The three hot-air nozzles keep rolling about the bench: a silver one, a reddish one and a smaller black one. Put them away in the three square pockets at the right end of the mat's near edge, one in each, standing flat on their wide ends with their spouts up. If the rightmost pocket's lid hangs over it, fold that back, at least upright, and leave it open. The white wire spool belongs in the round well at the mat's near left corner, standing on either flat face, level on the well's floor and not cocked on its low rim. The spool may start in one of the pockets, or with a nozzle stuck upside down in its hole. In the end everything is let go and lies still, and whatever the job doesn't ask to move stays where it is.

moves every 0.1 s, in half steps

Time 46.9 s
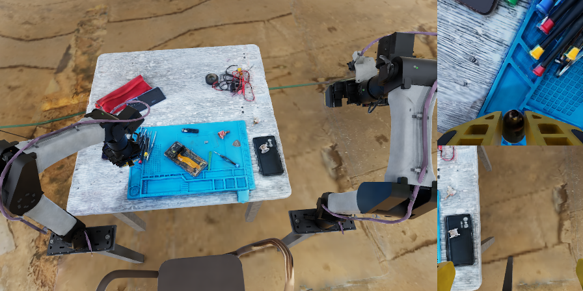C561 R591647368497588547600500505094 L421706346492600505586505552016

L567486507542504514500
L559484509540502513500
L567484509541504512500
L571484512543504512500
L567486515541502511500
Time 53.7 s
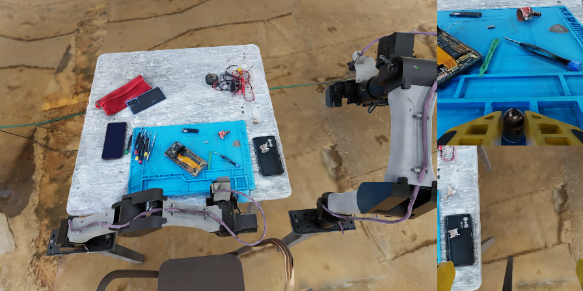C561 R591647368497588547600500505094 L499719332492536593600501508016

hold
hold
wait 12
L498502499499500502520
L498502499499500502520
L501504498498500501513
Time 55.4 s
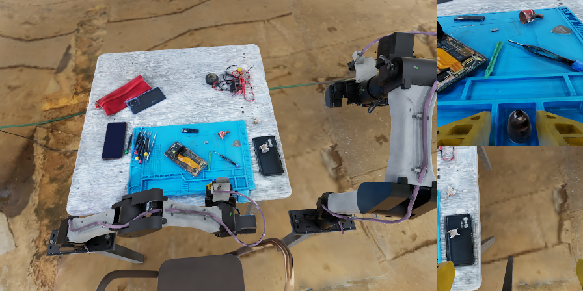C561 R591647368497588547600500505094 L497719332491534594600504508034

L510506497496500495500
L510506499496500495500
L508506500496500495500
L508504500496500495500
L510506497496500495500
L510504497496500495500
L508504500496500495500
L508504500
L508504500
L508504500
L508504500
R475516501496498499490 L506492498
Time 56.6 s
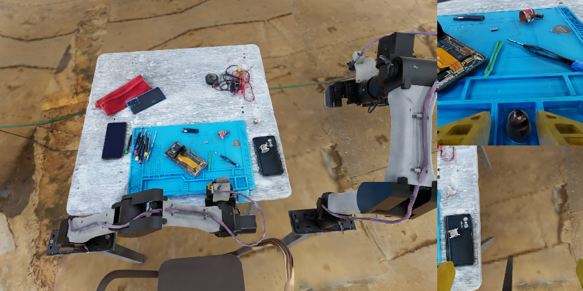C561 R591647368497588547600500505092 L497719332491534594600504508035

R451534503489496499490 L506482498
R454534501491498499495 L504480499
R455542503487500498489 L504472499
R458550507484502496489 L504462499
R446562508480498496494 L504454499
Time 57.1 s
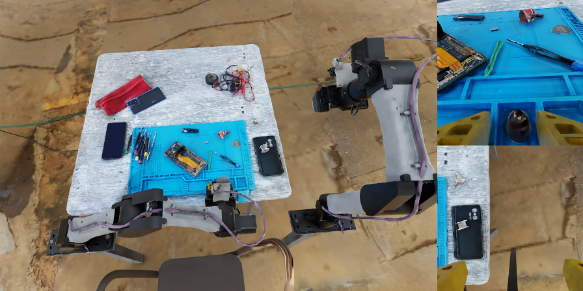C561 R580654368495592539599501511074 L497719332491535593600504508035

R444572507474496496490 L500442500
R447572506473498494490 L496432501
R447570506473498494494 L492422502499500496500
R447572504472496492489 L481402506499500496500
R448574501470496492489 L469388507
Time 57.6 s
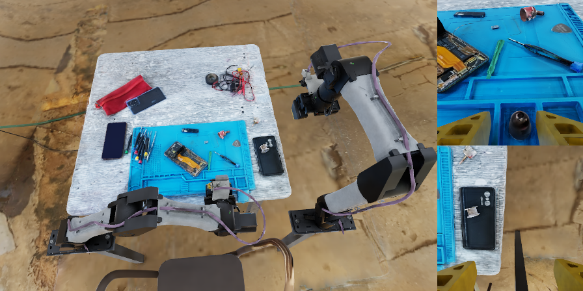C561 R567668369495598521598501518057 L497715331492540591600503508035

R449576499470494492494 L461382508501502498500
R451576496470494490491 L448380514499500498500
R451576496470494490492 L436384517
R450576494470492490495 L429388522499500498500
R452578494470492490500 L423394521500500500500
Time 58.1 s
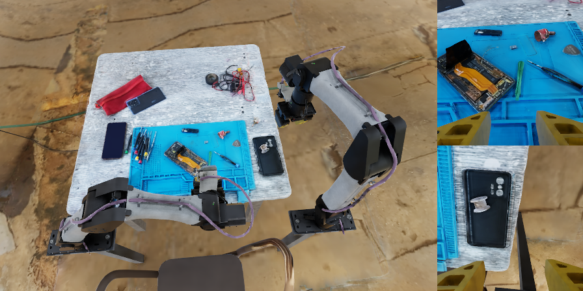C561 R557683370500600501597500524046 L487700331492545589600503507035

R450576492470492490500 L420400520498500499500
R450572492470492490500 L422406520
R450572494472492492500 L418414519499500496500
R452570494473494494500 L414420520499500496500
R455572491475494493500 L412424521499500496500
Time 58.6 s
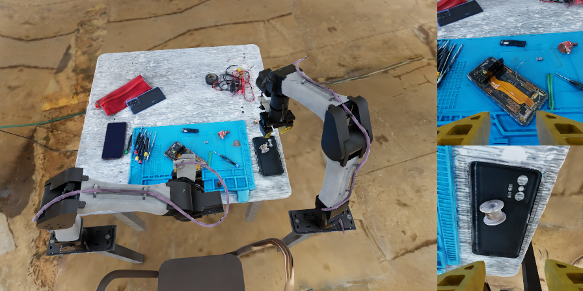C561 R548699370507598484595498530046 L471689333492550586600504507035

R464560490477494494500 L410430521499500496500
R471548488482496495500 L410436519499500496500
R479536487486496496500 L407440518499500496500
R486518490491498497500 L407444518499500496500
R493508490491498499500 L405448518499500496500
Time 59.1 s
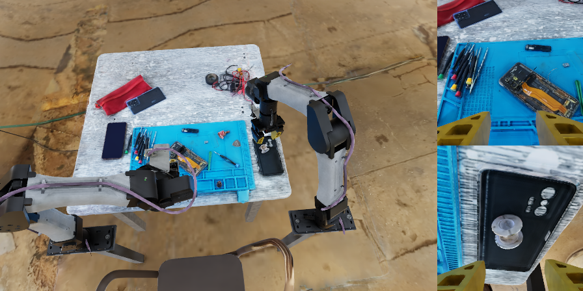C561 R543708370510597477594499533046 L454682336492555583600503507035

R495502491493500498500 L405450518
R499500490493500498500 L405456518499500498500
R501502489493500498500 L405458517499500498500
R500502487493500496500 L405462517499502498500
R501502489493500496500 L404466515499502498500
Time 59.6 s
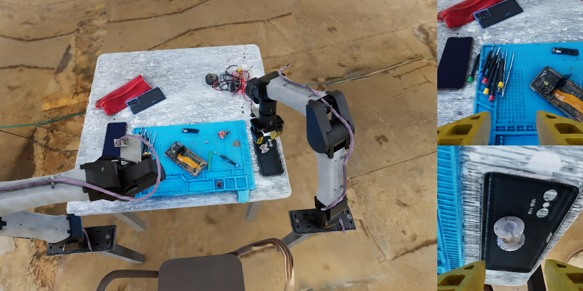C561 R543708370509597476594499533046 L435677339492560580600502508035

R501500489493500498500 L404468515499502498500
R503498489 L407470516500502500500
R501496491 L436476511
R503498495 L438478509501504502500
L432482510500504500500
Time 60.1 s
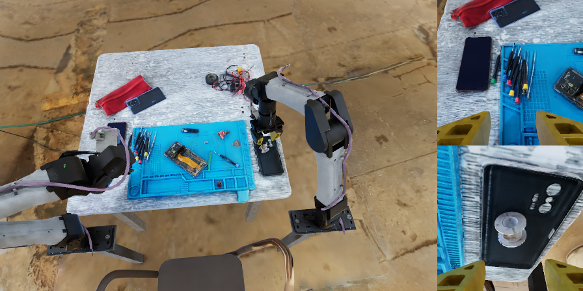C561 R543708369510596473594499533046 L420675341492564576600502508035

L408482513500502500500
L405476512501504498500
L412478512500506500500
L418482512500508500500
L420486512498510501500
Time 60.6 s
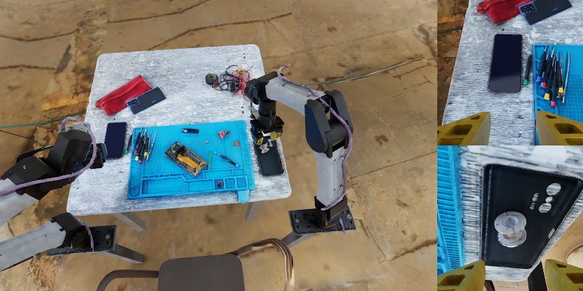C561 R543708369510596473594499533046 L400674343490569572599501513035

L422486511500514500500
L424484513502516499500
L433484514504518501500
L446484514505520503500
L459480515507520504500
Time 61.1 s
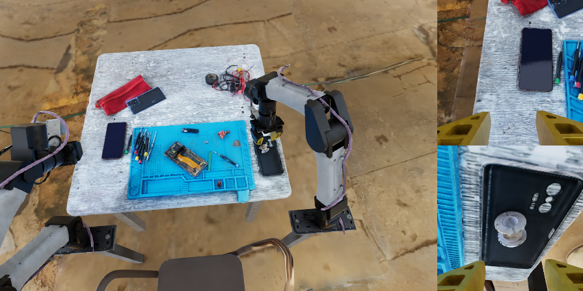C561 R543708369510596473594499533046 L382675344491574566599500514035

L467476516511518503500
L470472518514514504500
L480466517516512505500
L482462516517510507500
L482460516517506507500
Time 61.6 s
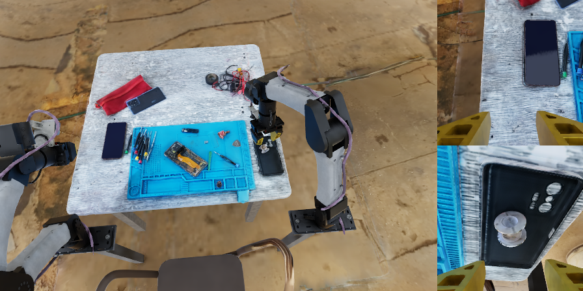C561 R543709368510596473594499533046 L377678344496577563600498508035

L476458516519502507500
L474456518519502507500
L474456516519502509500
L474454518519502509500
L478454517517502509500
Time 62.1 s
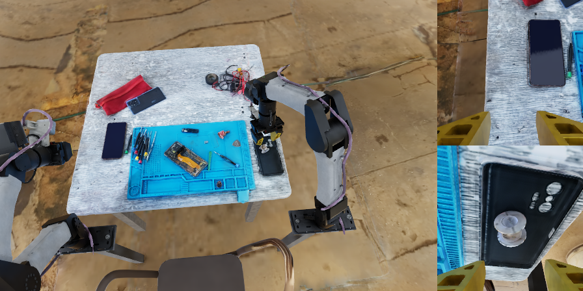C561 R543709368510596473594499533046 L374678345497578563600497508035

L484454517517502509500
L488456514517500509500
L489458512517500509500
L489458512517498509500
L489458512517498509500
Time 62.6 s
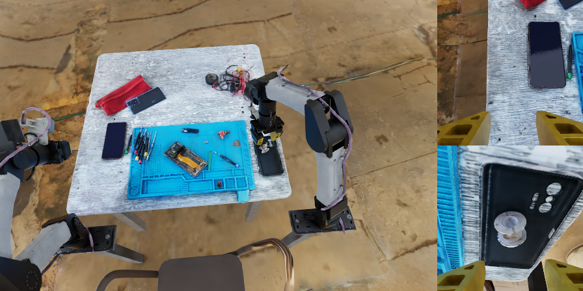C561 R543709368510596473594499533046 L373677346498577564600497507035

L488462510517498509500
L490472507512498507500
L493486504507498504500
L496498501
L498502501
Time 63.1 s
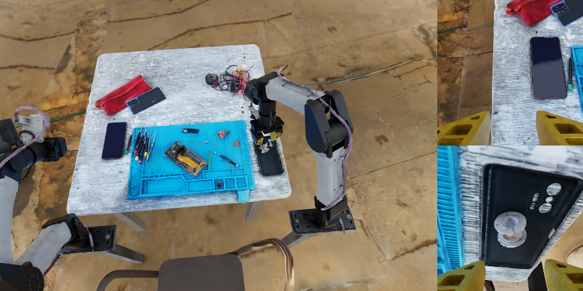C561 R543709368510596473594499533046 L372672347495572569600500507035

L498504499
L499504498
L499506498
L499506498
L499506498
L499504498
L501504498
L501504498
L501504498
L501506498
L501506498
L501506498
L502504499
hold
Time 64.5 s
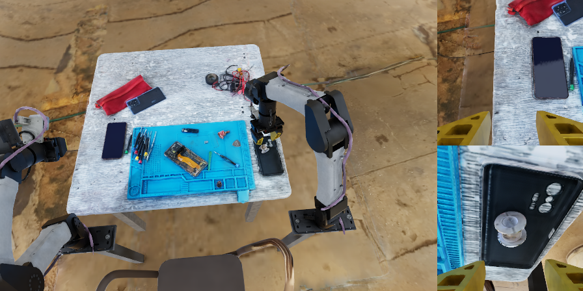C561 R543709368510596473594499533046 L372673347495572569600500507035

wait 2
R498504501502498499500
R497510503
R495514506502496499500
R495518506502494499500
R494522502502492499500
R496524499499492498500
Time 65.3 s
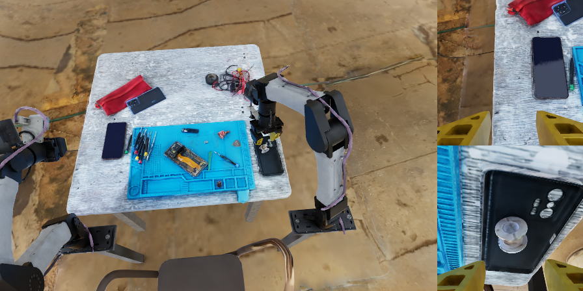C561 R542710369509596475594500534046 L372673347495572569600500507035

R496524499499492498500
R496526499499492498500
R496528499499492498500
R495530497498492499500
R496530499498492499500
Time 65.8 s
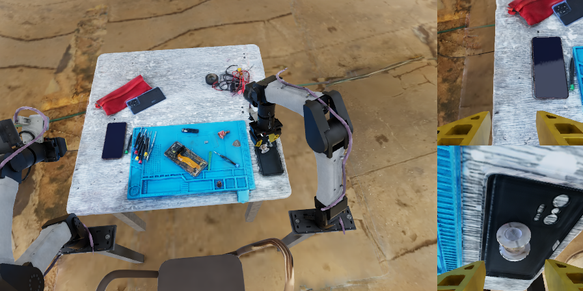C561 R542712369509597476593500536046 L372673347495572569600500507035

R496530499497492497500
R498534499497492497500
R497536497496494495500
R499538496494494495500
R501540496494496495500
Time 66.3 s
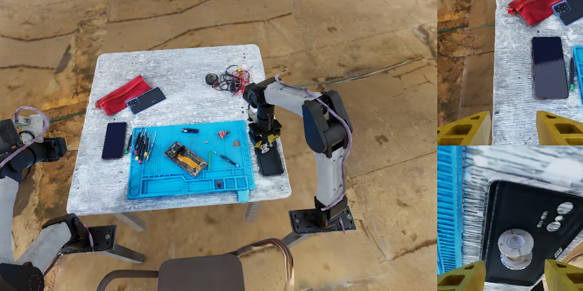C561 R541714369509597477593501537046 L372673347495572569600500507035

R501542496494496495500
R501540496494496495500
R503540495494496495500
R502540493494496494500
R503538491494496494500
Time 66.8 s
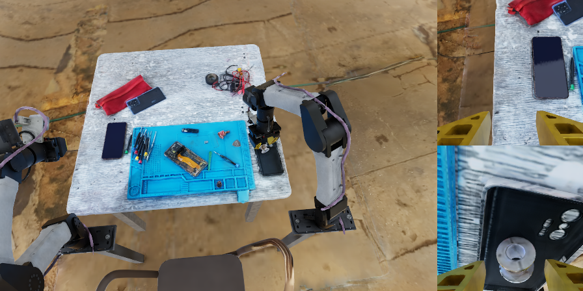C561 R542717369509597476593501537046 L372673347495572569600500507035

R502532493494496494500
R502528493494496495500
R501524496494496495500
R501524496494496495500
R503524495494496495495
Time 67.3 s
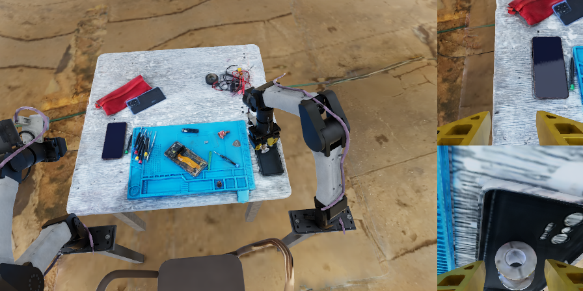C561 R542719368510596475593500537045 L372673347495572569600500507035

R501520496496496495495
R499510498499496496490
R500504500499498498490
R502500501500500500490
R502500501500500500490
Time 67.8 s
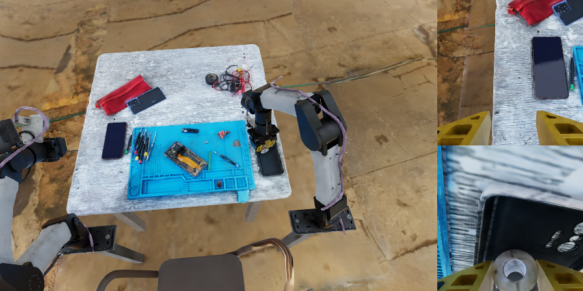C561 R542721368511596474592500539031 L372673347495572569600500507035

R502500501500500500490
R502500501500500500495
R502500501500502500495
R502500501500502500495
R502500501500502500505
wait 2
R501490498
R504482493498500499500
R504470493
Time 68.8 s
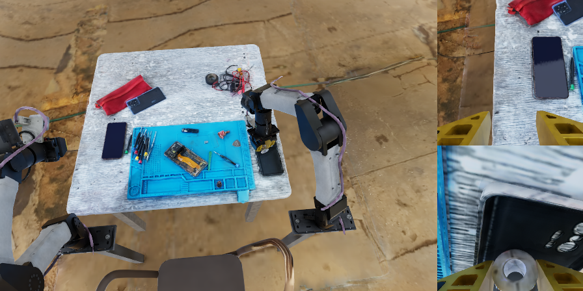C561 R542721367512596473592500539031 L372673347495572569600500507035

R504458493
R478448490507498502500
R450440488514496506500
R429438480522492510500
R412438472527488515500
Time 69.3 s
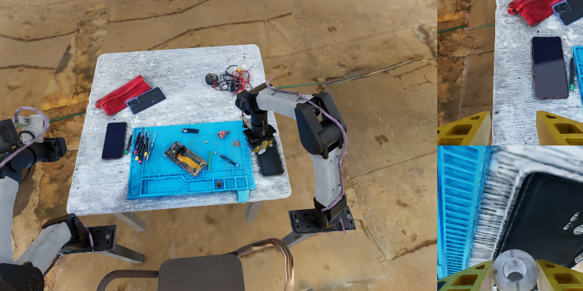C561 R536716364512597477590499543031 L372673347495572569600500507035

R419446475528492517500
R420456476531492518500
R422466476533492519500
R425470479533492519500
R416470480534490523500
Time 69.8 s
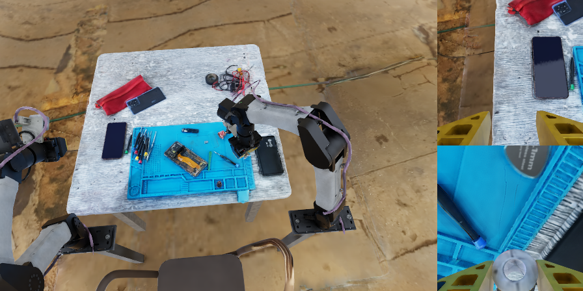C561 R521712357506600493585498553031 L372673347495572569600500507035

R411468483537490526500
R416468486535492527500
R412468485536490529500
R408468486537490531500
R410468488535492531500
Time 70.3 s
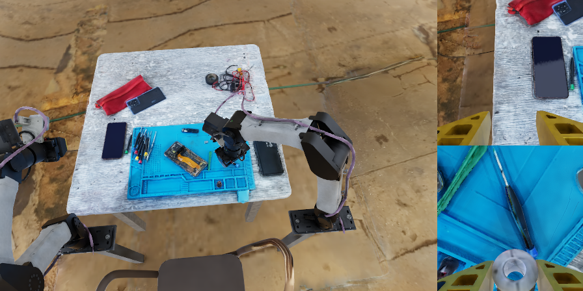C561 R507711350496599510579497561031 L372673347495572569600500507035

R405468485533490534500
R402464486534490536500
R407464489534490536500
R402462486534490538500
R399460485533490540500
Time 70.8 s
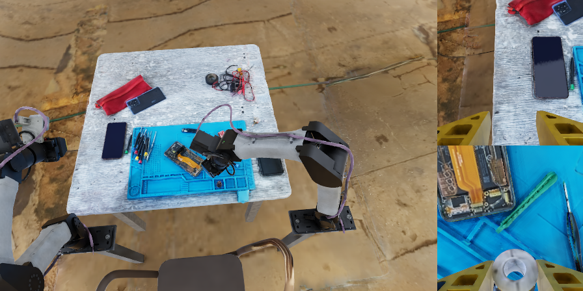C561 R493711344482595524572496569031 L372673347495572569600500507035

R402458486531490541500
R397458483532490543500
R394460482532490543500
R399462483529490541500
R396468482527488542500
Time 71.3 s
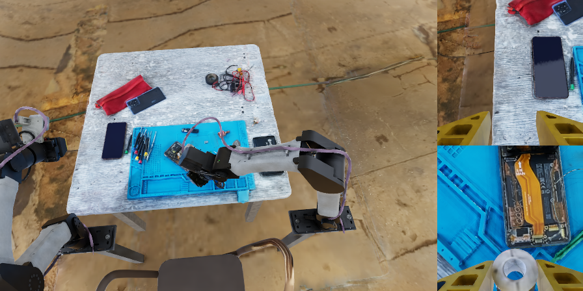C561 R477708338462585535566498575031 L372673347495572569600500507035

R396478482527488540500
R402480482526488538500
R397476477527486540500
R394470474526486544500
R397468477526486542500
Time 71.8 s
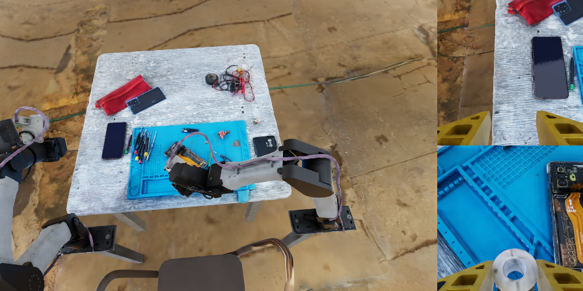C561 R462711332446574541558498581031 L372673347495572569600500507035

R396466473524486545500
R391462473525484547500
R394456474523486547500
R396450473520486546500
R398440475517490547500
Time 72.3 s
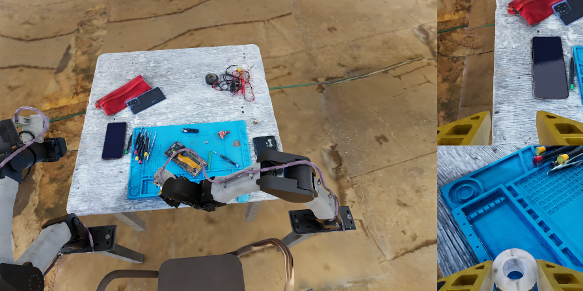C561 R449715326432561542550496587031 L372673347495572569600500507035

R406434479513492544500
R419438481512492540500
R432444483511494534500
R446448487507496531500
R452450487506496527500
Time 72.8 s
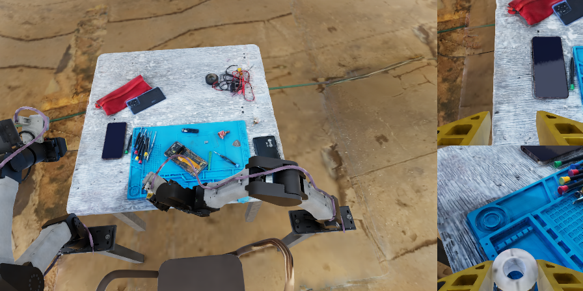C561 R440714324424551541546497589031 L372673347495572569600500507035

R455450489506498525500
R454452487506498525500
R454454485506496525500
R457456484506496525500
R458458486505496524500
